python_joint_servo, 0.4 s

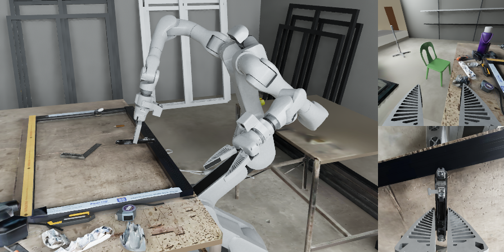R joints 51 -44 -142 -124 -19 4 51, 326 -162 90, 25 -2 -97, 7 100 -1, 26. L joints 122 -5 -88 -158 -59 60 -17, 100 584 258, 81 36 -47, 41 -91 0, 93. Base. Camera 397 1692 832, -17 -92 -34, -98 18 0
right.servo_j([0.885, -0.765, -2.478, -2.170, -0.323, 0.074, 0.897])
right.gripper.move(0.026)
left.servo_j([2.123, -0.095, -1.544, -2.750, -1.029, 1.048, -0.294])
left.gripper.move(0.093)
base.move(0.000, 0.000, 0.000)

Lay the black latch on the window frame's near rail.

right.servo_j([0.876, -0.864, -2.456, -2.281, -0.224, -0.191, 1.033])
right.gripper.move(0.000)
left.gripper.move(0.095)
